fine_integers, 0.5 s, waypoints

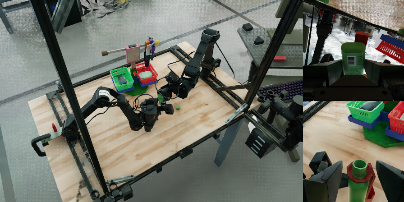R -67 -50 145, 65 54 -54, 52 -83 -21, 42. L -86 -44 96, 58 -81 1, 77 55 -32, 38. Camera -791 462 1036, 57 -36 -74, -53 -85 0
-6660,-4958,14497,-23679,-5355,-11849,4162,-8583,-4445,9603,5102,15722,-9902,3777

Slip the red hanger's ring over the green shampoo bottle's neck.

-9126,-7181,16395,-24198,-6369,-11626,4111,-8583,-4445,9603,5082,15744,-9897,0
